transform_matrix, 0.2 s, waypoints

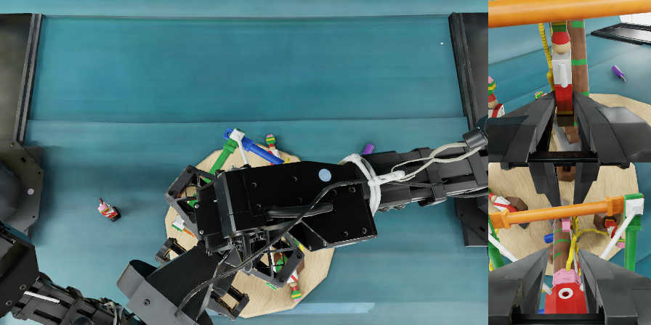R -98 25 247, 1 6 -100, 62 79 5, 24. L -82 24 115, 78 -62 11, -61 -79 -9, 11. Camera -160 12 775, 28 -1 -96, 0 -100 1
right matrix: -0.787 0.617 0.007 -0.098 0.616 0.785 0.062 0.025 0.032 0.053 -0.998 0.247; gripper: 0.024
left matrix: -0.143 -0.609 0.780 -0.082 0.003 -0.788 -0.615 0.024 0.990 -0.086 0.114 0.115; gripper: 0.011

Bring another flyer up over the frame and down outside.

right matrix: -0.787 0.617 0.007 -0.098 0.616 0.785 0.061 0.025 0.032 0.053 -0.998 0.247; gripper: 0.025
left matrix: -0.130 -0.610 0.781 -0.084 0.029 -0.790 -0.612 0.021 0.991 -0.057 0.120 0.135; gripper: 0.000
